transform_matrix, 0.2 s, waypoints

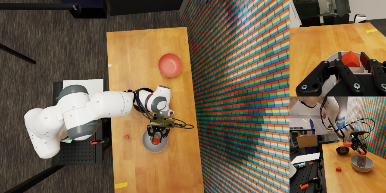R 583 -64 135, -9 -91 -40, -99 10 0, 46. Camera 502 87 1246, 0 11 -99, 100 1 1
matrix: -0.042 -0.995 -0.092 0.583 -0.400 0.101 -0.911 -0.064 0.915 -0.002 -0.403 0.135; gripper: 0.046

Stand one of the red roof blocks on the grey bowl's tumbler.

matrix: -0.041 -0.994 -0.097 0.581 -0.403 0.105 -0.909 -0.062 0.914 0.001 -0.405 0.137; gripper: 0.064
